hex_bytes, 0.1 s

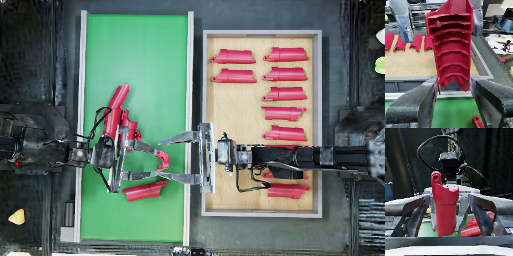R -78 665 -45, -98 -19 0, -3 17 99, 58. L -97 724 -61, 97 18 -14, -12 -15 -98, 32. Camera 885, -3 100 3, 100 3 0

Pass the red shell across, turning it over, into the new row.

7FD7FD809800800800176800800800800800800FFF
